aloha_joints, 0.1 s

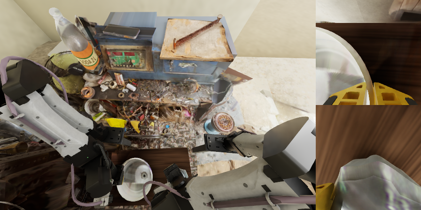R joints 126 107 54 -36 1 1, -173 -67 -2, -1 2 -100, 83 56 0, 72. L joints -142 70 12 -2 10 27, -200 190 14, -49 -17 -85, -17 98 -10, 6. Camera -81 -2 586, 43 7 -90, 8 -100 -4
[-2.482, 1.220, 0.217, -0.042, 0.178, 0.466, 0.06, 2.193, 1.872, 0.946, -0.628, 0.013, 0.025, 0.76]

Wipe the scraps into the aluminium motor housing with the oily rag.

[-2.482, 1.204, 0.253, -0.040, 0.174, 0.467, 0.00, 2.194, 1.842, 0.976, -0.652, 0.014, 0.026, 0.62]
